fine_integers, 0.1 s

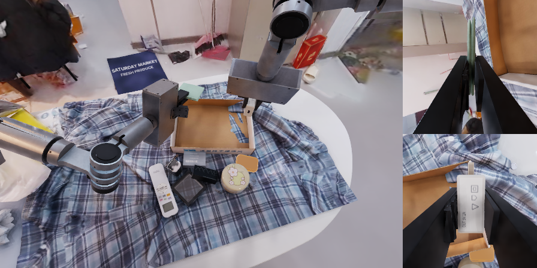R 722 -146 110, 30 -7 -95, -26 -97 -1, 23. L 751 50 110, 83 -37 -42, -38 17 -91, 6. Base. Head 0 60. Camera 372 -2 537, 50 -1 -86, -1 -100 0
72199,-14575,11036,30447,-4070,4848,2277,75103,4965,11014,-12188,18843,-12089,609,0,0,0,-4,10483

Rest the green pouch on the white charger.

72343,-14289,10786,30418,-4116,4849,1921,75104,4968,11007,-12183,18841,-12072,216,21,7,-14,-4,10482
